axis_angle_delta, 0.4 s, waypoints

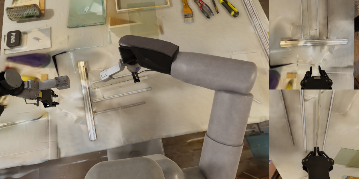R 437 -69 42, 0 -9 -100, 100 9 0, 5. L 383 312 73, 1 -13 -99, -100 -5 0, 30. Camera 154 -23 796, 29 -4 -96, -16 -99 -1

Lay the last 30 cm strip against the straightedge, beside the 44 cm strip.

right position: 0.0 0.6 -0.3; rotation: -0.11 0.02 -0.99 0.5; gripper: 0.0
left position: 0.1 0.6 0.0; rotation: -0.25 0.12 0.96 0.2; gripper: 3.1
